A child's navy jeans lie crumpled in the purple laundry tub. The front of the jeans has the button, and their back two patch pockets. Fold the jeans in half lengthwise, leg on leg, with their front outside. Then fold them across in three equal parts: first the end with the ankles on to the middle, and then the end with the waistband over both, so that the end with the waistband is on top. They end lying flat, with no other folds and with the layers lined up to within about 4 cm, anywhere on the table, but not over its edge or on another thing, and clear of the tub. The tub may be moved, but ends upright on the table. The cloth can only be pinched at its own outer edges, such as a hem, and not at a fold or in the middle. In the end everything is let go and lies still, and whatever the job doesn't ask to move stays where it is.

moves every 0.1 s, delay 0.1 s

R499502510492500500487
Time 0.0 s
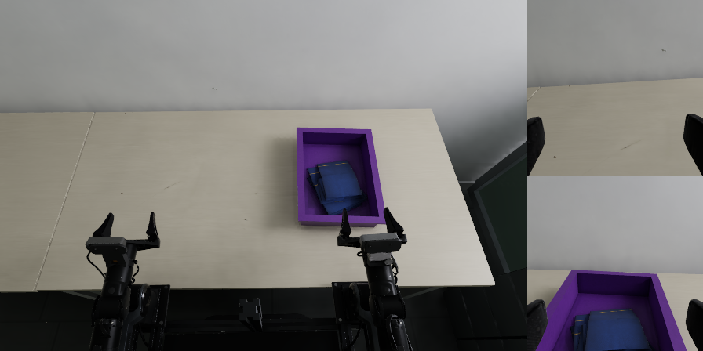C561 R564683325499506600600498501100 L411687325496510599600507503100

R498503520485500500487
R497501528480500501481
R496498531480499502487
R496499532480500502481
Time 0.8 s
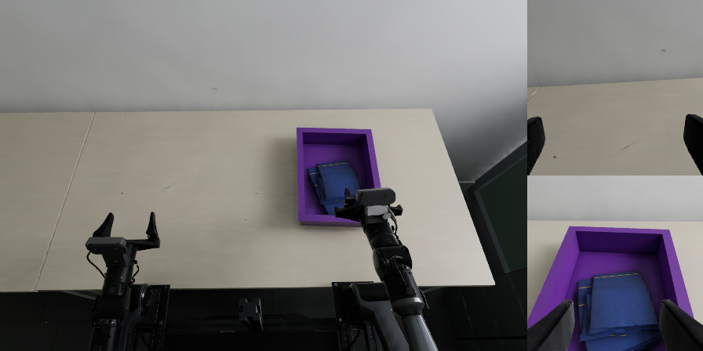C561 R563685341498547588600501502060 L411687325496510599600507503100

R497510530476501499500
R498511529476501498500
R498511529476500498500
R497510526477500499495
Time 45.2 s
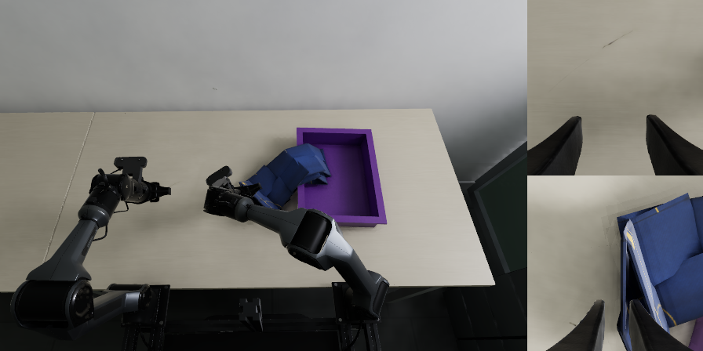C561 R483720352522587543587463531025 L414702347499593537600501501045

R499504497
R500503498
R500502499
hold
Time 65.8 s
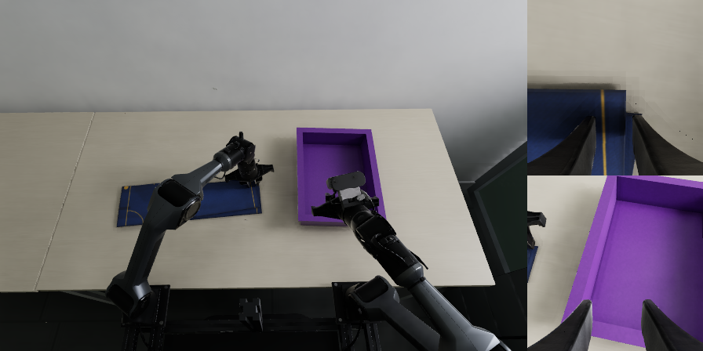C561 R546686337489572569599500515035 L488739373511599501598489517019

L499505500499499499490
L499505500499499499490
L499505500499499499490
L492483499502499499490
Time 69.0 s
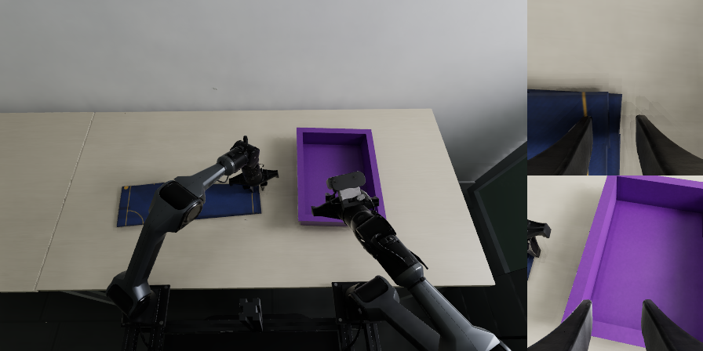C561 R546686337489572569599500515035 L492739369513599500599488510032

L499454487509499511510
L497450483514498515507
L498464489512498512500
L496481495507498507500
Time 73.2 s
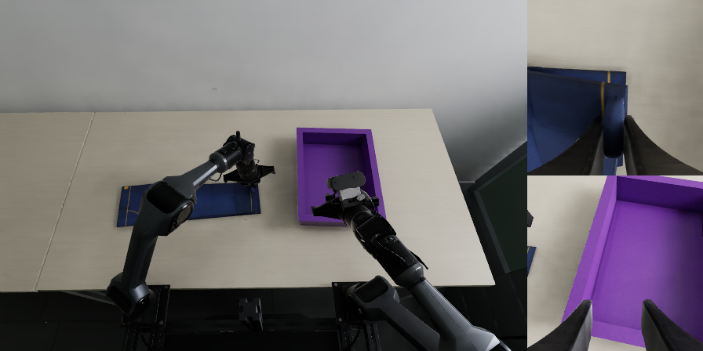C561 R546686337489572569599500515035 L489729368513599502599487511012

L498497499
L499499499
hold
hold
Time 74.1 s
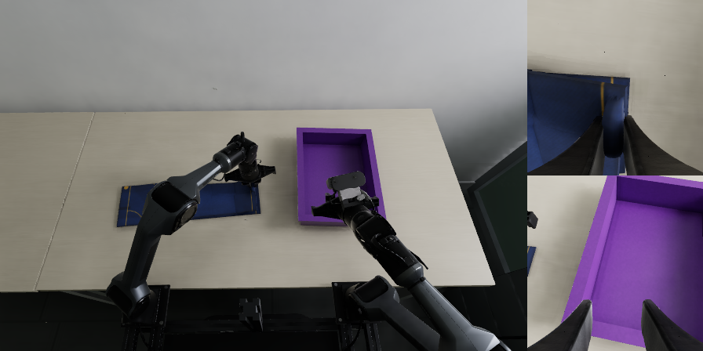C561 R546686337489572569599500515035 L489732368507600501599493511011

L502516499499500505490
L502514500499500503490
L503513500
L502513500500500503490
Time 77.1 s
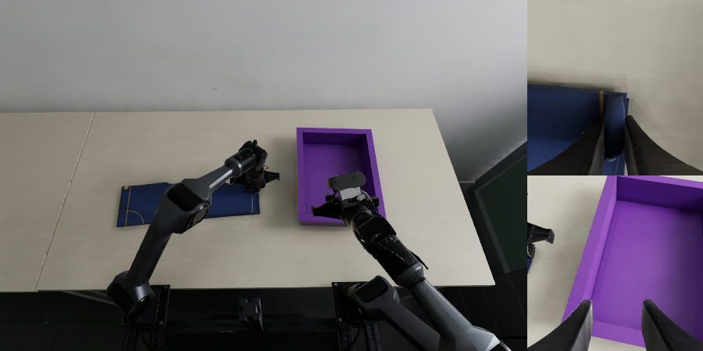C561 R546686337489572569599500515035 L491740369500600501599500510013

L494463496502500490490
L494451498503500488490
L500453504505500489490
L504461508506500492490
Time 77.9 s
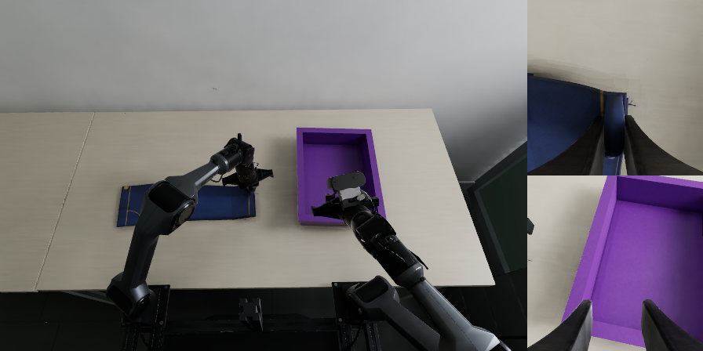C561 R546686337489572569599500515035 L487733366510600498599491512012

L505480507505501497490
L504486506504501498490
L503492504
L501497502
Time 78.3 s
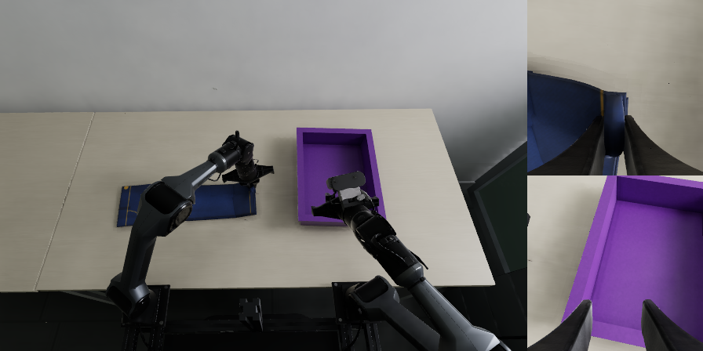C561 R546686337489572569599500515035 L488728367512599501599488511012

hold
hold
hold
L488482500502500494490
L476463498504500489490
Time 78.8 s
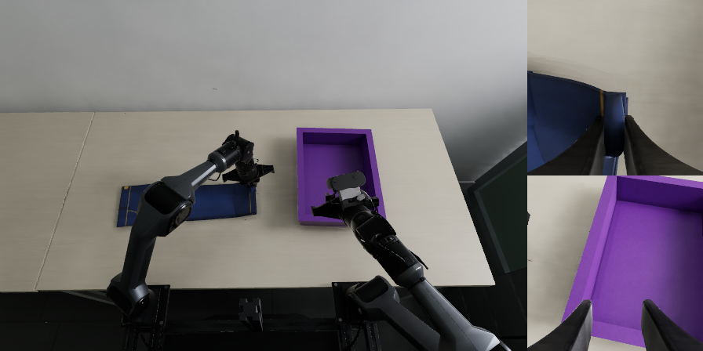C561 R546686337489572569599500515035 L488727367513599502599487511012

L464454497505499484490
L458453496505498482490
L459465494504498484490
L461475493503499486490
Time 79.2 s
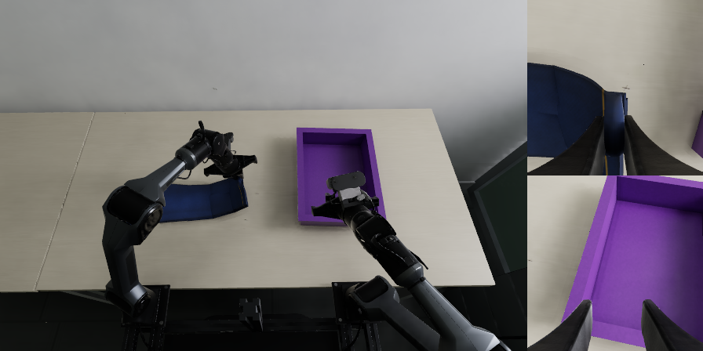C561 R546686337489572569599500515035 L479713367527596508595472510012

L465482493502499488490
L464489492502499488490
L462492492502499487490
L462494493502499487490
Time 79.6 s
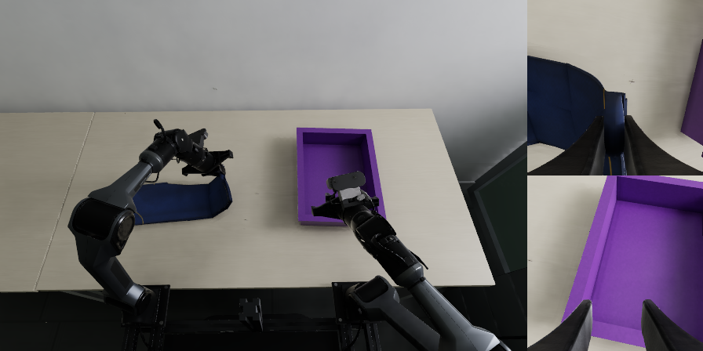C561 R546686337489572569599500515035 L464704366542590513589456510012

L461498493502499487490
L461501492502499487490
L462504490501500487490
L463509490500500487490
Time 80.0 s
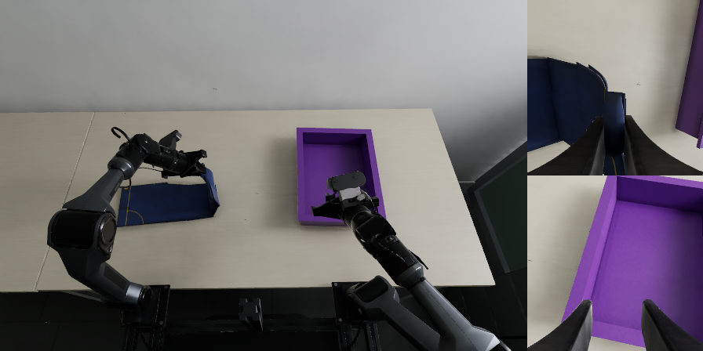C561 R546686337489572569599500515035 L449703366553582519582444510012

L464512489500501487490
L466514489500501487490
L468521490500501488490
L470527490499502488490
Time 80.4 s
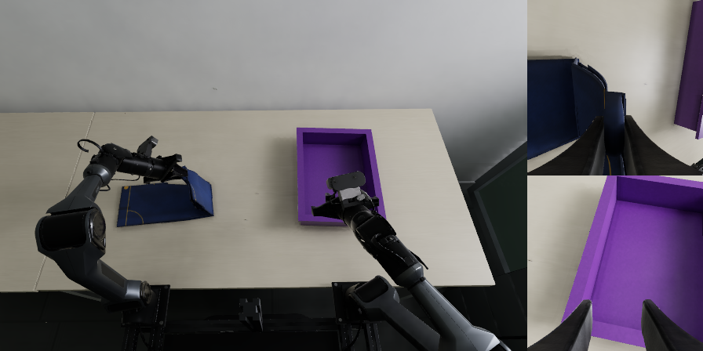C561 R546686337489572569599500515035 L435705364562575523575435508012

L473528490498502488490
L476531490498502491490
L478534490498501493490
L485528492498501494490
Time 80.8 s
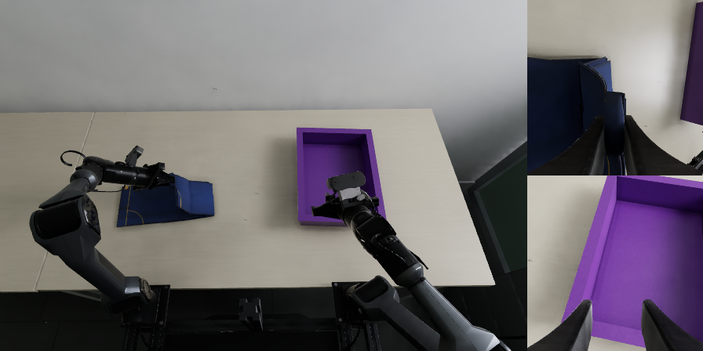C561 R546686337489572569599500515035 L424714363568570523570429507012

L486530492497501495490
L486534493497500496490
L490527493497500496490
L496517495498500497490
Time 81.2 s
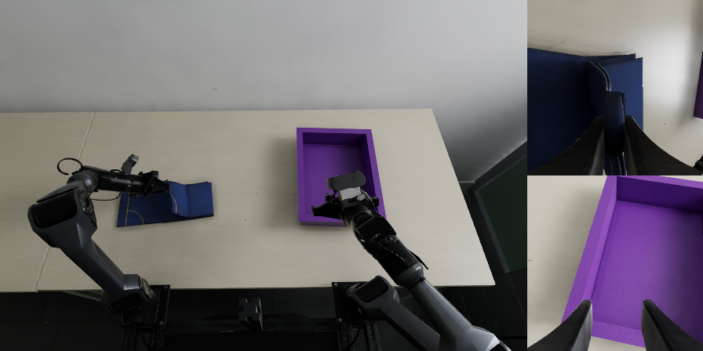C561 R546686337489572569599500515035 L418722362570568522569428507012

L501509496498499497490
L502508495497500497526
L502508495497499497526
L502508495497499497519
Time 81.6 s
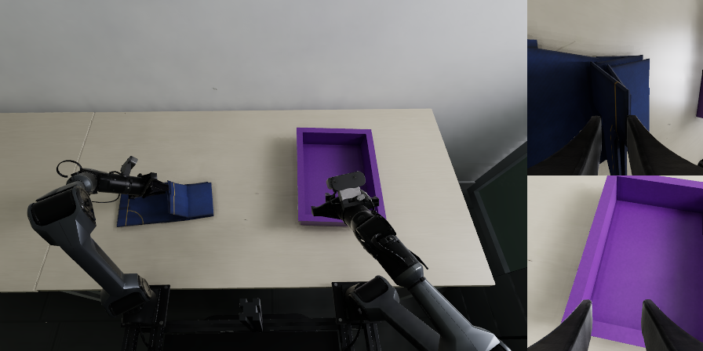C561 R546686337489572569599500515035 L417724362570568522568427506026

L503505496498500498500
L503502497
L502500499
L502499499
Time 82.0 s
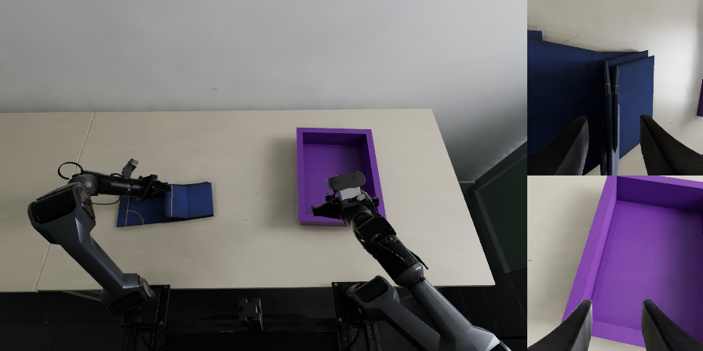C561 R546686337489572569599500515035 L417726361571567521568427508036

L487489496500499502500
L471479492500498504500
L461481493497500511500
L458486495495503517500
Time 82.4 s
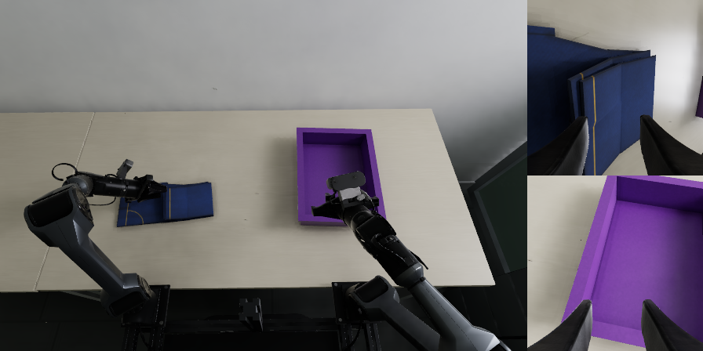C561 R546686337489572569599500515035 L413724359569569522568428510036

L459494498493504521500
L460497498493504523500
L459498499493503524500
L459499500494502525500
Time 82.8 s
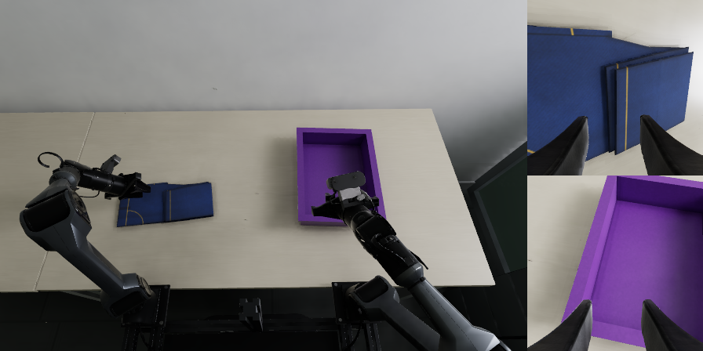C561 R546686337489572569599500515035 L400723358555583514582444512036

L458499502495502526506
L457498504495502526506
L459497505496502525500
L464497505497502522500
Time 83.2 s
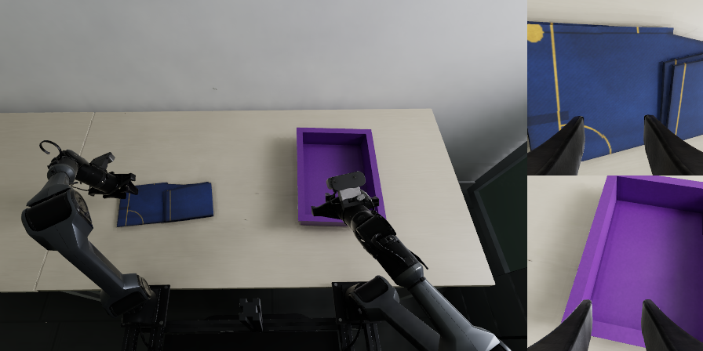C561 R546686337489572569599500515035 L388724358533594505593467513042

L470498505497501519500
L479497505499501513500
L482498505499501511500
L483498506500501510500
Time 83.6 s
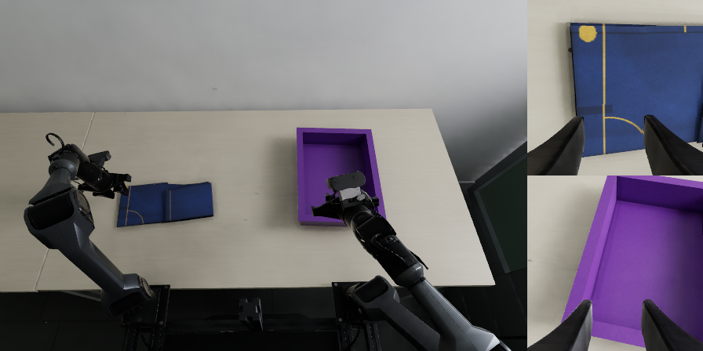C561 R546686337489572569599500515035 L380724357517598500598483512042

L484498506500500510500
L484498506500500510500
L485497507500500509500
L485497507500501509500
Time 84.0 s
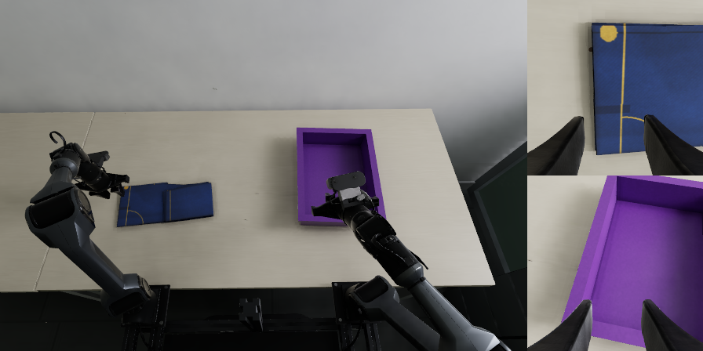C561 R546686337489572569599500515035 L376724357510599498599490512042

L486497507500501509500
L488497506501501508500
L491497506501500506500
L494497507502500504500
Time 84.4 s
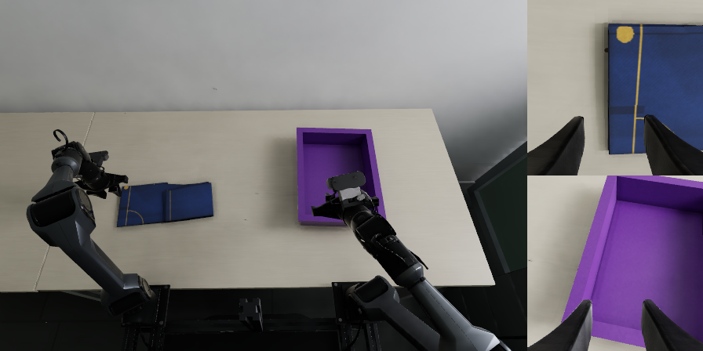C561 R546686337489572569599500515035 L374724357504600496599496511042

L495496507502500503500
L496496507502501503500
L496496507502501503500
L497497505502500503500
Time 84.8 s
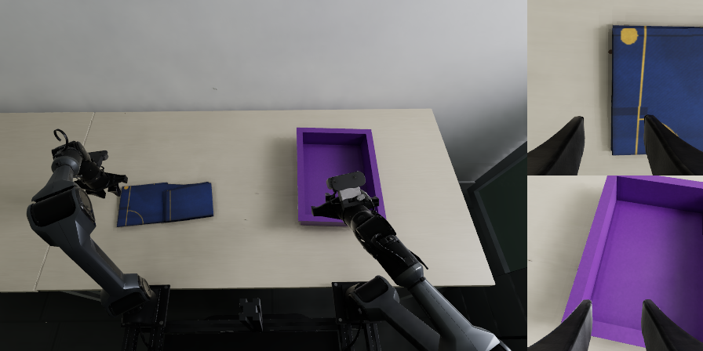C561 R546686337489572569599500515035 L373724358503600497599497511042

L497498503
L498499502
hold
hold
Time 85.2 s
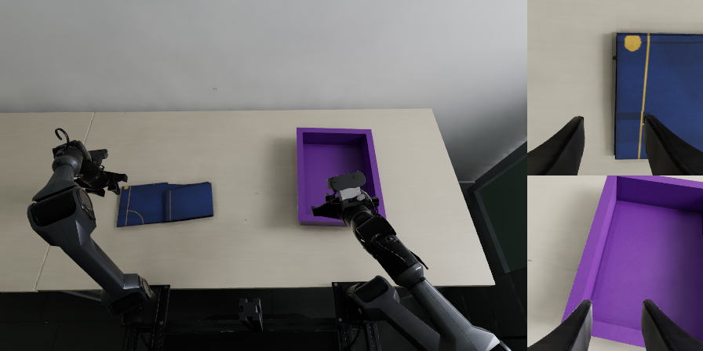C561 R546686337489572569599500515035 L372724359501600498599499511042

hold
L502513504
L505528508
L506535508
L506537504
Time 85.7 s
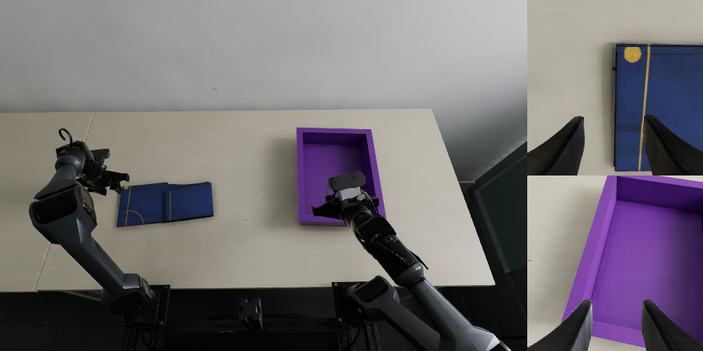C561 R546686337489572569599500515035 L373728361500600500599500511042

L505535500
L504532498
L503530497
L503520496
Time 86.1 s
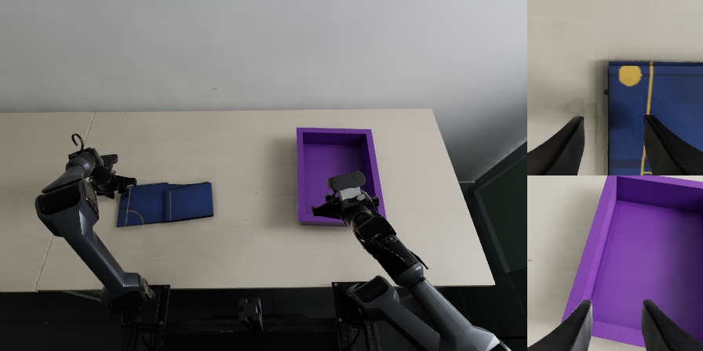C561 R546686337489572569599500515035 L374738363500600499599500511042

L502512496
L502508495498500499460
L502508495498500499460
L501508494498500499474
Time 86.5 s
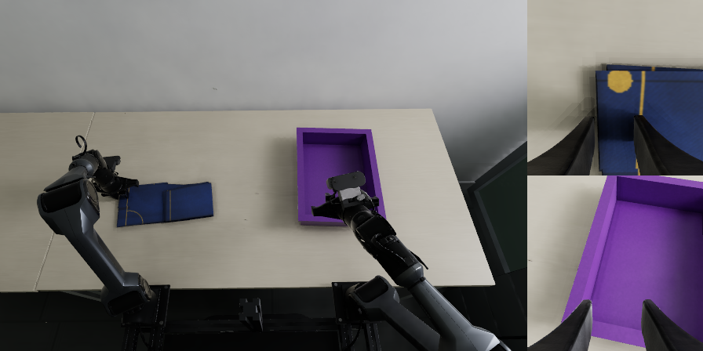C561 R546686337489572569599500515035 L374740363500600500600500510020

L501508494498500498489
L500507494498499498489
L500507494498499499489
L491489494
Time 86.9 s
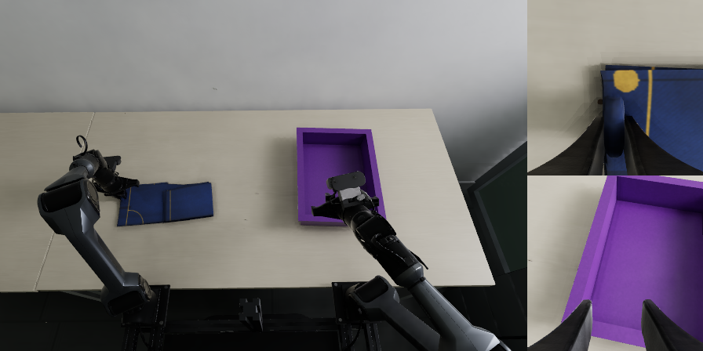C561 R546686337489572569599500515035 L375740363500600500600500510012

L482472493
L468469492499500502490
L456469494501500505490
L455472497503500507490
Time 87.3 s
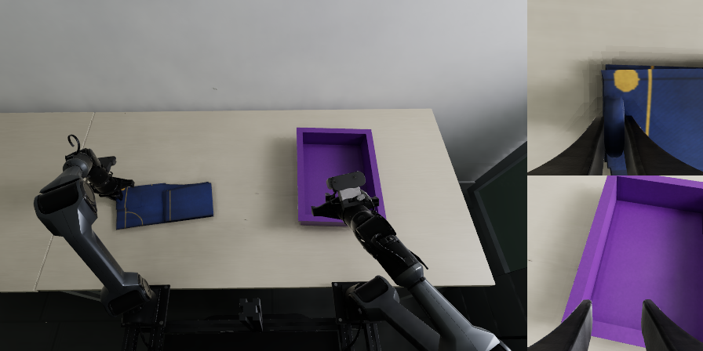C561 R546686337489572569599500515035 L370737360502600496599498511012

L457474500504502508490
L459476502504503508490
L460478501504502508490
L471481502503502506490
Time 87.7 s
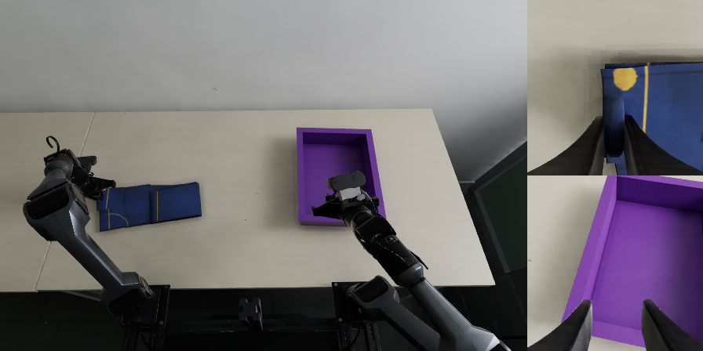C561 R546686337489572569599500515035 L358734359496600499599504512012

L476483502502502505490
L479484503502502505490
L479484503502502505490
L481484502502502505490
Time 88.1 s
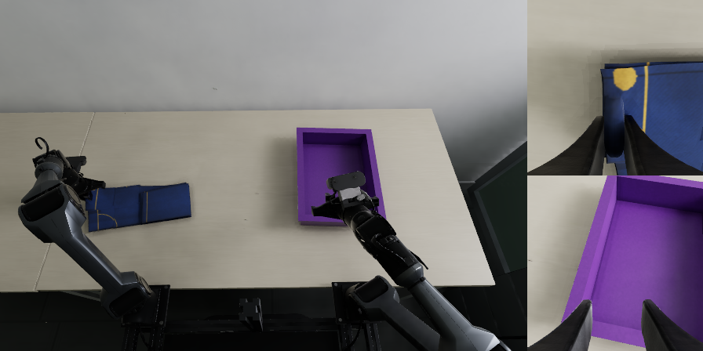C561 R546686337489572569599500515035 L349732358492600501599508512012

L484484503502502504490
L486484503502501504490
L487484503502501503490
L488485503502501503490
